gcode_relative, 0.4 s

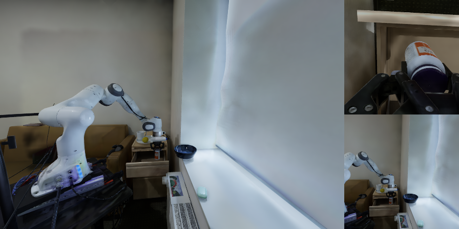R 606 -45 192, 0 0 -100, -71 70 0, 50. Camera -118 -785 702, 78 61 -13, 62 -79 2

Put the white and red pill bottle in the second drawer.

G91 G1 X1.0 Y-0.1 Z-49.8 A-0.1 B0.2 C-0.1 S10.3
